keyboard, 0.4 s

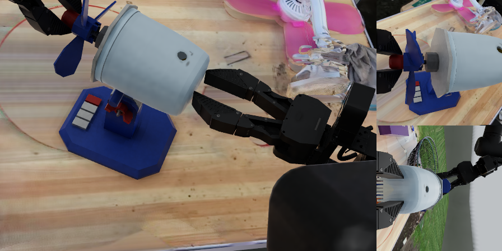R 157 617 441, -89 13 43, 43 -1 90, 39. L -52 615 539, 45 86 24, -40 44 -80, 24. Camera 850, 18 84 51, 98 -21 0

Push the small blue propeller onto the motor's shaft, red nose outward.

R> a1 r1 L> d5 s3 x12
